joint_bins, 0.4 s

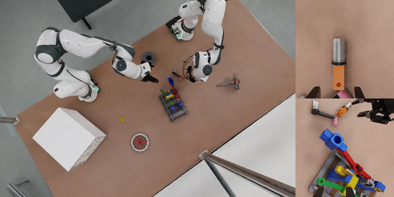R joints -1 -26 66 -143 52 162 -97, 284 -28 294, 32 48 -82, 76 38 53, 27. L joints -20 9 -13 -138 -6 133 -100, 355 273 94, -24 2 -97, 92 -31 -23, 42. Camera 547 -258 1466, -16 9 -98, 56 83 -1

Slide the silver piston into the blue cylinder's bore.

128 128 128 128 128 128 128 76 128 146 128 122 128 152 130 120
